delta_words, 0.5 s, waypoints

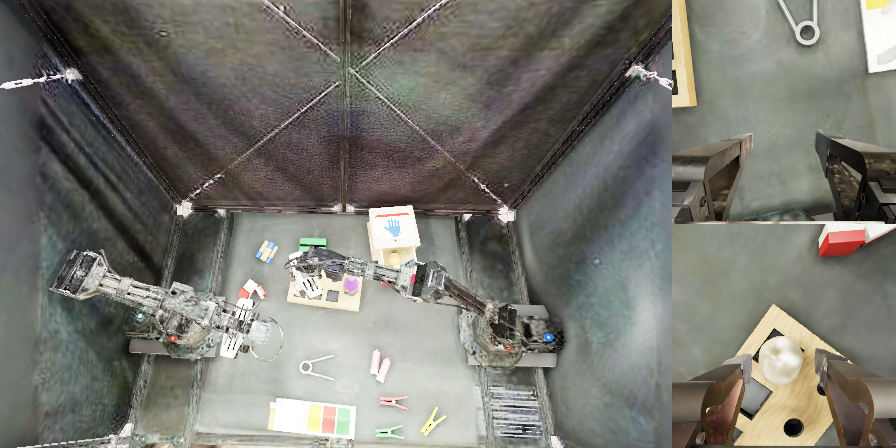R -133 1176 357, -26 96 -12, -48 -2 88, 52. L -238 1089 189, 33 94 -7, -24 1 -97, 53. Camera 1239, -1 90 44, 100 1 0

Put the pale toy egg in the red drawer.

R right 3 down 23 near 1 tipright 1 open 1 L up 1 tipaway 0
